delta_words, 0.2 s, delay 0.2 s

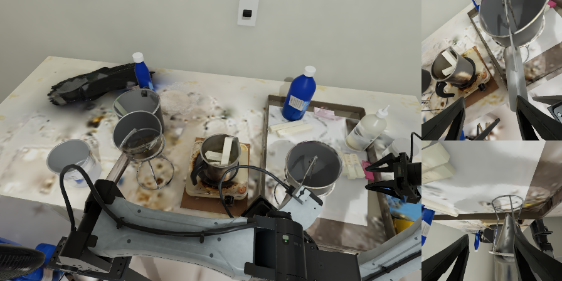R 452 587 305, -61 74 28, -36 5 -93, 57. L 127 486 174, 21 67 71, 77 33 -54, 64. Camera 741, 0 80 60, 100 0 0

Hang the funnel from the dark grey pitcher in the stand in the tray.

R right 0 open 1 L left 16 up 19 near 5 tipaway 1 cw 1 tipright 3 open 1
